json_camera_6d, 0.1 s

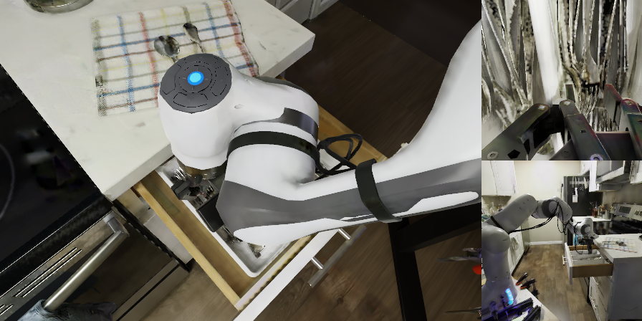R -60 51 610, -5 38 92, -81 53 -26, 34. Camera 429, 0 -45 -89
{"arm": {"position": [-0.060, 0.051, 0.610], "rotation": [0.590, 0.759, -0.277, -0.806, 0.530, -0.264], "gripper": 0.034}}

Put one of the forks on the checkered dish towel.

{"arm": {"position": [-0.062, 0.052, 0.610], "rotation": [0.587, 0.760, -0.279, -0.808, 0.524, -0.270], "gripper": 0.034}}
